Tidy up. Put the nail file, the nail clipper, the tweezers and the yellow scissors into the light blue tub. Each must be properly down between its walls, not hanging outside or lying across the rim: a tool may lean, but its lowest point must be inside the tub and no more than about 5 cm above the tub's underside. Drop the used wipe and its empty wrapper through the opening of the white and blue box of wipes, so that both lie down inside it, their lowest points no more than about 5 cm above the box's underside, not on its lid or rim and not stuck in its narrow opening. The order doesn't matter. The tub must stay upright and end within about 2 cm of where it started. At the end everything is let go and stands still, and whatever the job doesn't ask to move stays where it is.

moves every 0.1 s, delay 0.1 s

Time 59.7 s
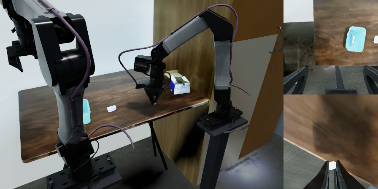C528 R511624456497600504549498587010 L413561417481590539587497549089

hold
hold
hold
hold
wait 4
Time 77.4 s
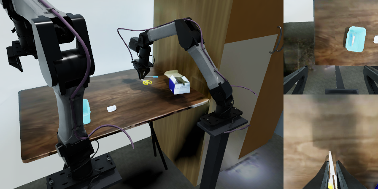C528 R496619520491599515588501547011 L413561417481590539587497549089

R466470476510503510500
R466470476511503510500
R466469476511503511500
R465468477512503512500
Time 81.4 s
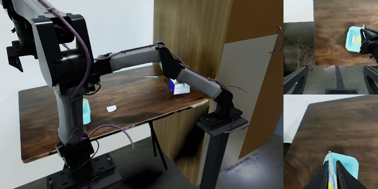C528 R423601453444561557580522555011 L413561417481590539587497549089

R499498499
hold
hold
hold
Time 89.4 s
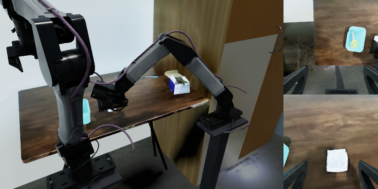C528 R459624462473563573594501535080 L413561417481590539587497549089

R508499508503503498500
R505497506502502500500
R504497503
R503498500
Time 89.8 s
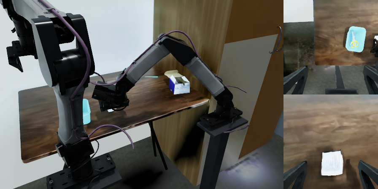C528 R461625464475561575595499532080 L413561417481590539587497549089

R500496499
R498495499
R498496499
R498496499
R498496499
R498496499
R499496499
R498496499
R499496499
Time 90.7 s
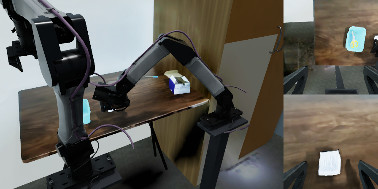C528 R462625464476561576595498532080 L413561417481590539587497549089

R499497499
hold
hold
hold
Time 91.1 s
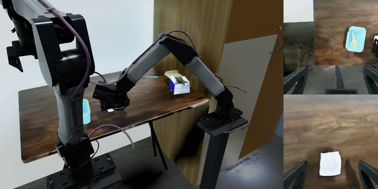C528 R462624464475561576595499532080 L413561417481590539587497549089

hold
R499509496500499499500
R497518493499497499500
R497524492499496499500
R498531493499496499500
R500535493499496497500
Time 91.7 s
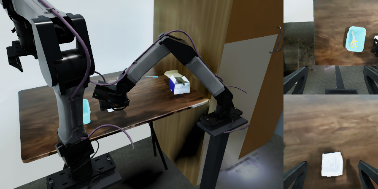C528 R461624464473560575595501532080 L413561417481590539587497549089

R500535494499496496500
R501535494499496495500
R503535495499497495500
R503533495499497494500
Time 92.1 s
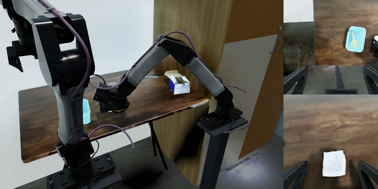C528 R460627464472559575594503533080 L413561417481590539587497549089

R503531495499497494500
R504529496499497494500
R504527496499498495500
R504527496499498494495
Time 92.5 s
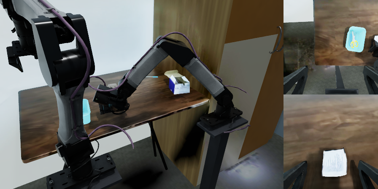C528 R460629464471559575594503533080 L413561417481590539587497549089

R505527496499498494495
R505527496499498494493
R504522496499498495493
R502513497499498497493
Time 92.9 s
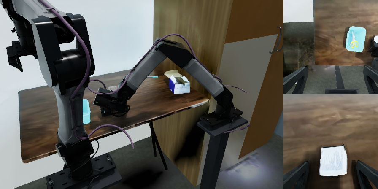C528 R461632464473560575594501533072 L413561417481590539587497549089

R502510498499498497493
R503509498499498497493
R504509499499499496493
R505509499499499496493
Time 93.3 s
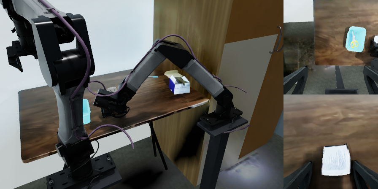C528 R460633463471559575594502535061 L413561417481590539587497549089

R505508499499500497493
R505508499499500497493
R505508499499500497493
R505508499499500497493
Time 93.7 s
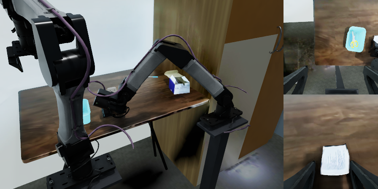C528 R460633463471559575594502535052 L413561417481590539587497549089

R505508500499500497493
R505508500499500497493
R505508500499500497493
R505507501499500497493
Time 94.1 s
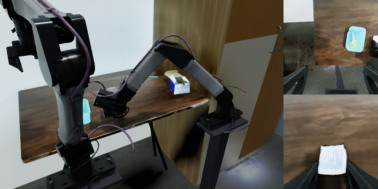C528 R460633463471559575594502535044 L413561417481590539587497549089

R506507501499500497493
R505507500499500497495
R506507501499500497506
R506501503499501497500
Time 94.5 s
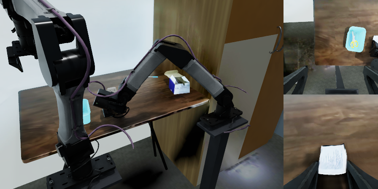C528 R460633463471559575594502535043 L413561417481590539587497549089

R506495504499501497500
R506484504499501497500
R506474503499501497500
R506464502499501497500
R503455502
R498457503
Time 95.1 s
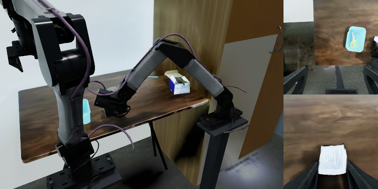C528 R462633463474562574593496536043 L413561417481590539587497549089

R494458504501501506500
R490459504501502509500
R488459504502502510500
R487459505502502511500
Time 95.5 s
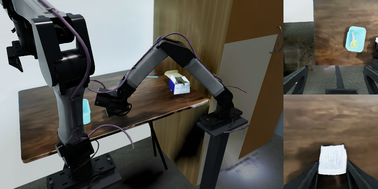C528 R464632462477564573593491536043 L413561417481590539587497549089

R487459505502502511500
R486461504502502511500
R487467503502501510500
R492479503502501507500
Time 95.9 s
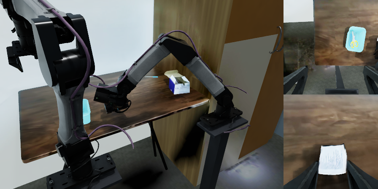C528 R462626462475563573593495536043 L413561417481590539587497549089

R498492504502501503500
R500501503
R501503503
R501503502
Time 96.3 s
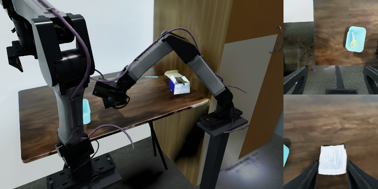C528 R461621462472561574593500536043 L413561417481590539587497549089

R501504502
R502505501
R502505501
R502505501
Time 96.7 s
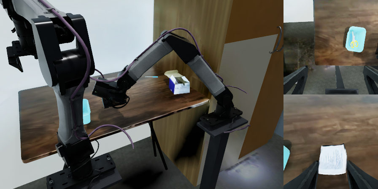C528 R460621463472561574594500535043 L413561417481590539587497549089

R502505500
R502505500
R502505500
R502505500
R502505500
R502505500
R502504500
R501504500
R501503500
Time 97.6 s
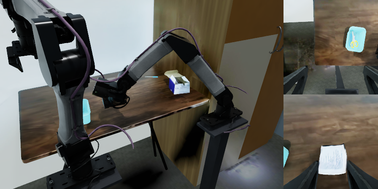C528 R461621463472561574594500535043 L413561417481590539587497549089

R500503499
hold
hold
hold
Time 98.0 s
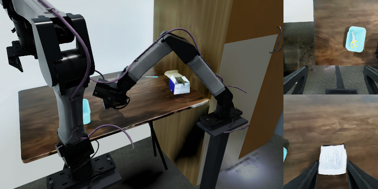C528 R461622463473561575594499535043 L413561417481590539587497549089

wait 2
R504487502499499497500
R509476505497497494500
R523463514495493489500
R533448521492491487500
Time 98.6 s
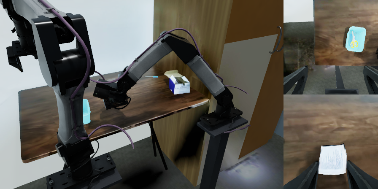C528 R464622465476563574593492537043 L413561417481590539587497549089

R537444522491489487500
R534451519491488488500
R533467513491486487500
R535480511490485484500
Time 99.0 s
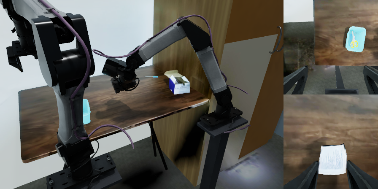C528 R475606474479570568589485543043 L413561417481590539587497549089

R537482511490484484500
R533479510490485487500
R533476510490484488500
R533476510489483488500
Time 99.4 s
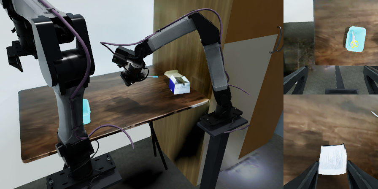C528 R484604480484577561582475552043 L413561417481590539587497549089

R531480508490484489500
R533482509489484489500
R534483508489482489500
R531484506489484491500
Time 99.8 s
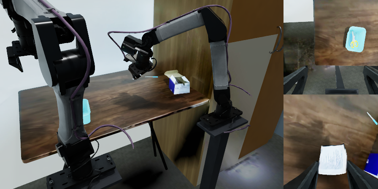C528 R495600487488584552570470564043 L413561417481590539587497549089

R532483507489483491500
R533483506488481491500
R528483505489482493500
R528480507489482494500
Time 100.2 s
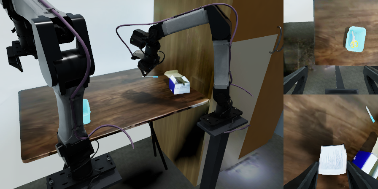C528 R506599492494590544560469573043 L413561417481590539587497549089

R527476508489480495500
R523476507490482497500
R527477508490481497500
R528478507490480497500
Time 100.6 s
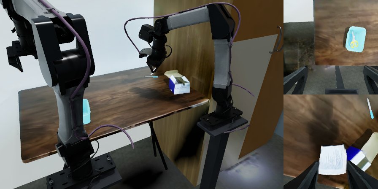C528 R516597498498594534548471583043 L413561417481590539587497549089

R526479506490481498500
R528480508490481498500
R528484508489480498500
R527487507488481498500
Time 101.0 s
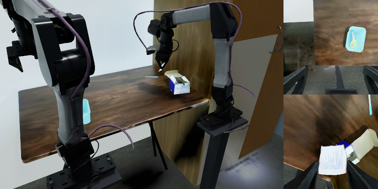C528 R527594504501597526535475590043 L413561417481590539587497549089

R528494509487480498500
R528500509487480498500
R529502509487480498500
R526505507487481499500
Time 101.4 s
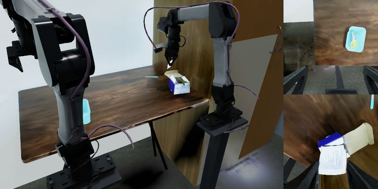C528 R539594511504598517521482596043 L413561417481590539587497549089

R519507505489483501500
R513508501490485502500
R509507499491487503500
R504503498493489503500
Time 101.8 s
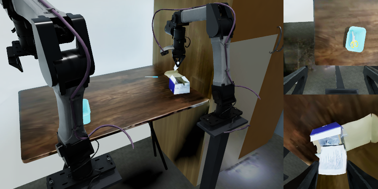C528 R549599516507599508507491599043 L413561417481590539587497549089

R500503497494491504500
R496503495495493504500
R495503495495494505500
R495504495495496505500
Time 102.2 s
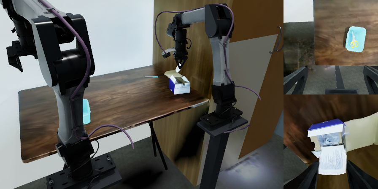C528 R551602516508600506501494600043 L413561417481590539587497549089

R495506495495496505500
R495507495495497504500
R495507494495497504500
R495505493495498504500
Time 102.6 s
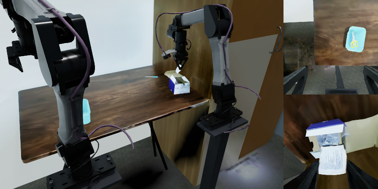C528 R551604517508600505498495600043 L413561417481590539587497549089

R495502492496498505500
R495500492496499505500
R495499492496499505500
R494498492496499505500
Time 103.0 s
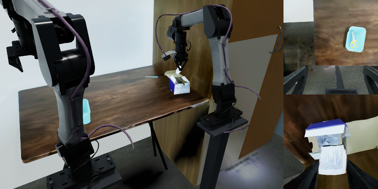C528 R551605517508600504497496600043 L413561417481590539587497549089

R494498492496499505500
R495498492497499504500
R497498494498500503500
R499498495
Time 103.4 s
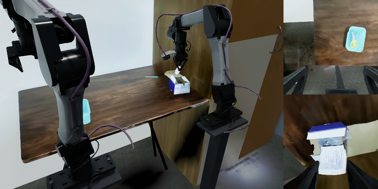C528 R550605516505600502496498600043 L413561417481590539587497549089

R500497496
R501497498
R501497499
R501497500
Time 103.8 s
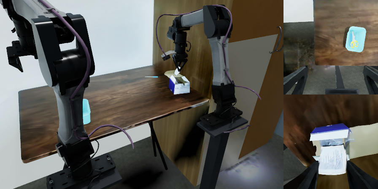C528 R549605515504600500497500600043 L413561417481590539587497549089

R501497500
R501497500
R501497501
R500498501
hold
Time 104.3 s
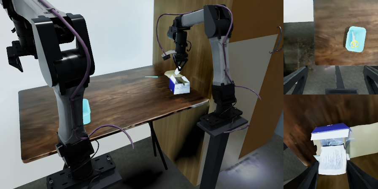C528 R550605515503600501497499600043 L413561417481590539587497549089

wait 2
R502506501
R503512501
R503517502500501499500
R502519505
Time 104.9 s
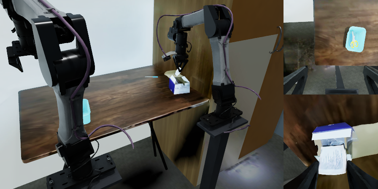C528 R550607513504600499497501600043 L413561417481590539587497549089

R500520507
R500523506
R500523506
R499522507
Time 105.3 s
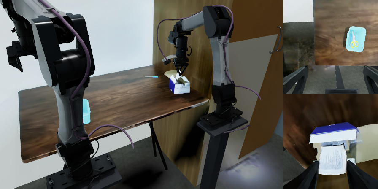C528 R551612513504600499497501600043 L413561417481590539587497549089

R499518507
R499517507
R499518506
R500519505
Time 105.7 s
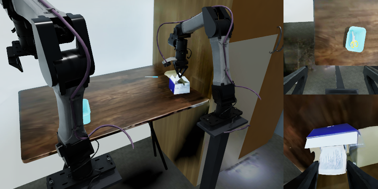C528 R551614514503600501497499600043 L413561417481590539587497549089

R500520504
R500520503
R500519503
R500518503
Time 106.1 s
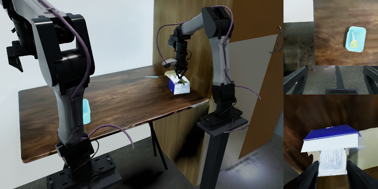C528 R551617514503600502497498600043 L413561417481590539587497549089

R501516503499500499514
R501514503499500499510
R501513502498500499505
R500512502
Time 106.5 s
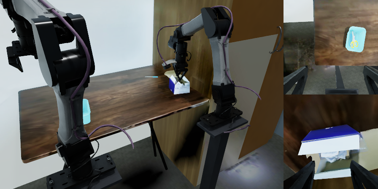C528 R551618514503600502498498600054 L413561417481590539587497549089

R500512502
R500510502
R500506502
hold
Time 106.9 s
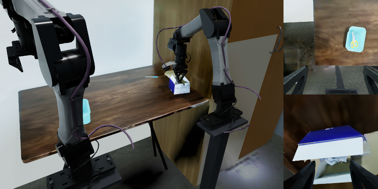C528 R551621514503600500498500600053 L413561417481590539587497549089

hold
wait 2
R500486500
R500473500
R496460505501502502500
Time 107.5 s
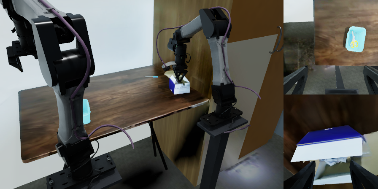C528 R551620515503600500498500600053 L413561417481590539587497549089

R492452508502504505500
R484459514502506508500
R477468518501508510500
R472479520500508511500
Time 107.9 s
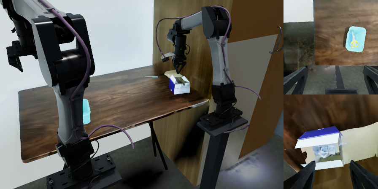C528 R547608521499600506500494600053 L413561417481590539587497549089

R469492522499509512500
R466499523499510513500
R463500526500510514500
R471497520500508512500
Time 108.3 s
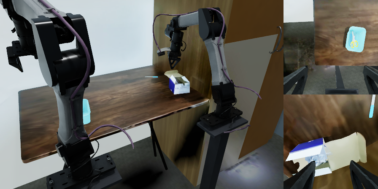C528 R540606530491599507509494599053 L413561417481590539587497549089

R470497523502508513495
R467499525502508514495
R461501532503509516500
R468501524502507513500
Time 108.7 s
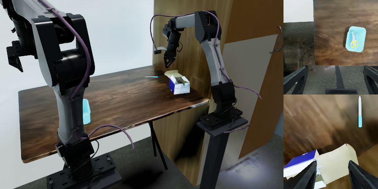C528 R532608539481598510518494598049 L413561417481590539587497549089

R467502523502507514500
R464502525502507515500
R458503533503508518500
R466502525502506514500
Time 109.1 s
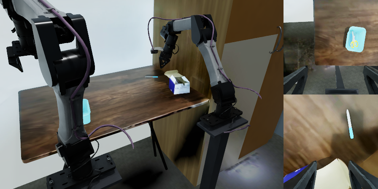C528 R526611546473596512525495597049 L413561417481590539587497549089

R466505523502506514495
R464506524502506515495
R459507530503507517500
R465504523502505514500
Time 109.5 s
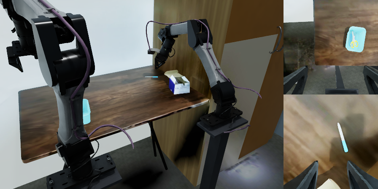C528 R520615553465592515532497595044 L413561417481590539587497549089

R469507519502504513500
R472506516502503512500
R473506517503503512500
R474507516503503511500
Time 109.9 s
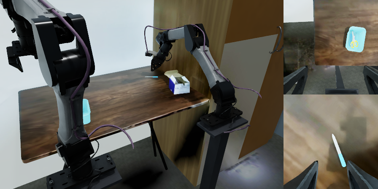C528 R514622559458589517537500593044 L413561417481590539587497549089

R477502512502502510500
R480500508503501508500
R483499506503500507500
R484499504503499506500
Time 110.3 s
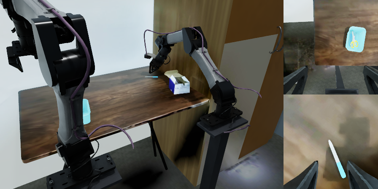C528 R512625562455588519540501592044 L413561417481590539587497549089

R486504501501499505500
R488508499500499505500
R488510498500499504500
R489511497499499504500
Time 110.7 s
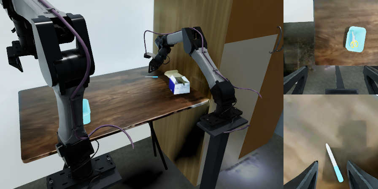C528 R511626563454586520540499592044 L413561417481590539587497549089

R489507498500499504500
R488504498500499504500
R489502498500499504500
R489500499500499504500
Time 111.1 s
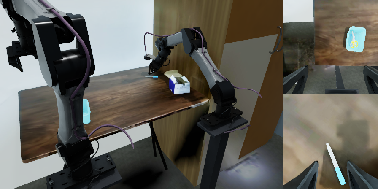C528 R511628563454586520540499592044 L413561417481590539587497549089

R489500498500499504500
R489500498499499504500
R490501497499499503500
R493500498
